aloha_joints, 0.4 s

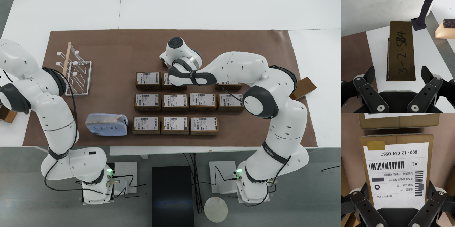R joints 13 27 26 -103 -18 129 -37, 507 -7 29, 1 0 -100, 100 -5 1, 85. L joints 7 40 46 -68 4 84 -111, 398 925 210, -56 16 -81, 28 96 0, 88. Camera -140 10 1135, 37 1 -93, -1 -100 -1
[0.116, 0.703, 0.807, -1.180, 0.069, 1.461, -1.941, 1.00, 0.232, 0.480, 0.451, -1.791, -0.308, 2.246, -0.648, 0.96]

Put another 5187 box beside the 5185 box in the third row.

[0.121, 0.710, 0.807, -1.171, 0.071, 1.459, -1.936, 1.00, 0.233, 0.464, 0.451, -1.805, -0.307, 2.240, -0.645, 1.00]
